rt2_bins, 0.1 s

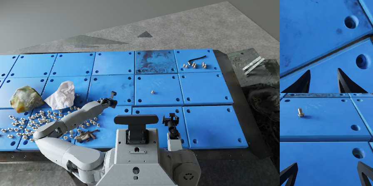R 442 -254 159, 92 0 -40, 0 -100 0, 89. L 579 234 157, 49 -24 -84, -42 -91 1, 39. Camera -90 -26 1371, 54 2 -84, 0 -100 -2

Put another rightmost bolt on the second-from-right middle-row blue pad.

0 128 128 128 128 128 128 3 118 147 126 128 128 128 143
